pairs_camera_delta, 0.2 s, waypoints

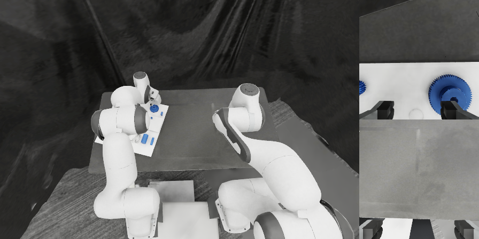R 257 16 986, 0 46 89, 100 -5 3, 78. L -221 -111 1355, 0 49 87, 96 24 -14, 50. Camera 1197, -1 -47 -88

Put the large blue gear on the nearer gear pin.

R: grip=+1 | L: position x=+19 y=+14 z=-10 rotation rx=+0.8 ry=-0.2 rz=-0.7 grip=+1
